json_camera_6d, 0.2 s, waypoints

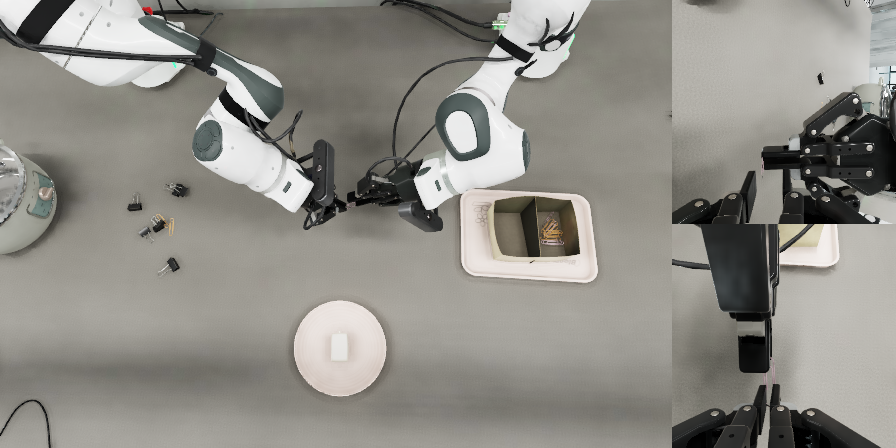R 8 -38 972, 61 27 74, -1 94 -34, 8. L 44 -54 953, -79 20 58, -61 -27 -74, 26. Camera 1035, -4 -34 -94
{"right": {"position": [0.008, -0.038, 0.972], "rotation": [0.791, -0.201, -0.578, -0.006, 0.942, -0.336], "gripper": 0.008}, "left": {"position": [0.044, -0.054, 0.953], "rotation": [-0.009, 0.940, -0.341, -0.613, -0.274, -0.741], "gripper": 0.026}}

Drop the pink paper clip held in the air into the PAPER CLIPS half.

{"right": {"position": [0.008, -0.038, 0.972], "rotation": [0.791, -0.201, -0.578, -0.006, 0.942, -0.336], "gripper": 0.000}, "left": {"position": [0.038, -0.047, 0.960], "rotation": [-0.002, 0.940, -0.341, -0.609, -0.272, -0.745], "gripper": 0.000}}
